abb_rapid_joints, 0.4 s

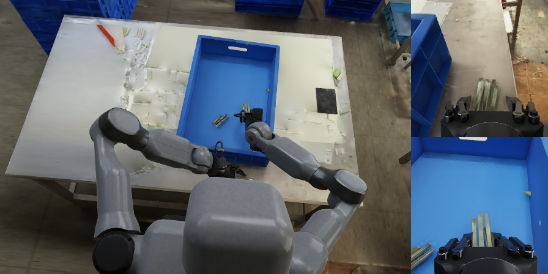R joints -2 51 -53 84 95 -18 42, 687 -134 35, 72 10 -69, 13 -99 0, 32. L joints 150 74 -74 -98 -77 4 3, 351 -137 11, 0 -69 -73, -100 0 0, 63. Camera -34 6 1282, 42 3 -91, 9 -100 1
T_ROB_R: MoveAbsJ [-2.5,50.9,-52.7,84.5,95.2,-18.3,42.2], vmax, fine, tool0;
T_ROB_R: g_MoveTo 32.0;
T_ROB_L: MoveAbsJ [150.5,73.6,-74.5,-97.9,-76.6,4.1,2.6], vmax, fine, tool0;
T_ROB_L: g_MoveTo 63.0;

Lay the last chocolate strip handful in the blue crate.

T_ROB_R: MoveAbsJ [-3.6,51.8,-53.5,82.6,94.2,-17.5,40.8], vmax, fine, tool0;
T_ROB_R: g_MoveTo 57.6;
T_ROB_L: MoveAbsJ [151.6,73.5,-75.4,-96.9,-75.6,4.3,3.4], vmax, fine, tool0;
T_ROB_L: g_MoveTo 17.9;
